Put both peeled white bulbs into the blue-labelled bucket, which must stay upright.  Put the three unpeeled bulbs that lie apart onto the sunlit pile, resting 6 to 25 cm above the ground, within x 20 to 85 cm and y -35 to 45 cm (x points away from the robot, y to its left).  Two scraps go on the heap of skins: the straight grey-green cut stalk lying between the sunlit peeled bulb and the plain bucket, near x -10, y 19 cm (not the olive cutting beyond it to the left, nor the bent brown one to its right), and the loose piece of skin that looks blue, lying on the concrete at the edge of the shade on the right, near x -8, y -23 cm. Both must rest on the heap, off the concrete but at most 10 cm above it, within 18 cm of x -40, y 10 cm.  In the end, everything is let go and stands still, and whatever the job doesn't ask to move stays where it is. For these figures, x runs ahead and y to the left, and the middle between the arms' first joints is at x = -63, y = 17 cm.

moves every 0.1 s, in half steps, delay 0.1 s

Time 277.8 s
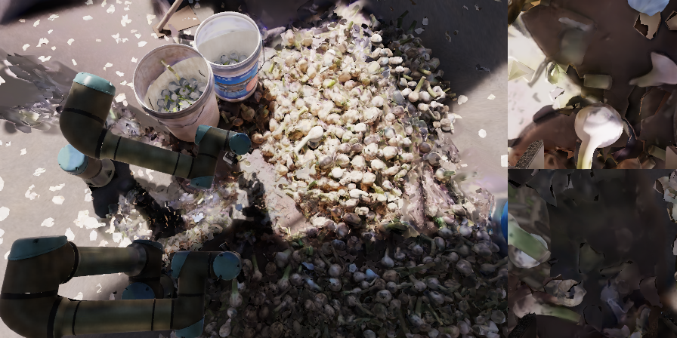C575 R480790235500600500449500586087 L481811364491593536416474547087

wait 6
L498520513
L496542525
L491570540
L488584546
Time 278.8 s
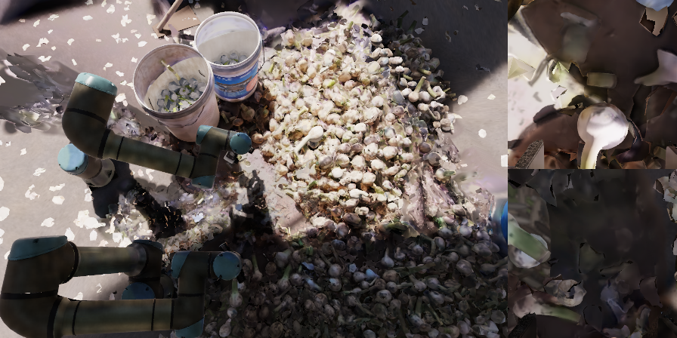C575 R480790235500600500449500586087 L481817367492593536416474547087

L487582542
L490572534
L490550522
L492538518
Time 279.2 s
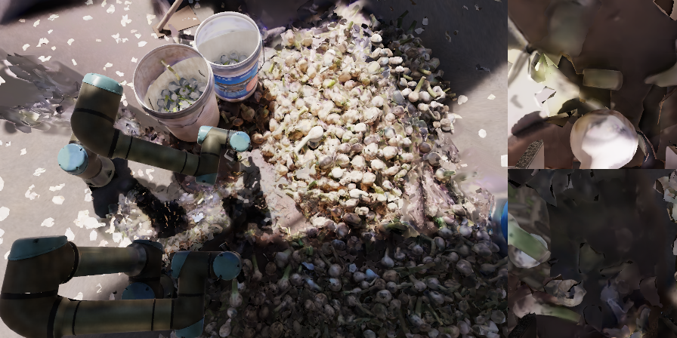C575 R480790235500600500449500586087 L480829372492593536416474547087

L493524511
L494520510
L494510506500500500460
L494506506500500500460
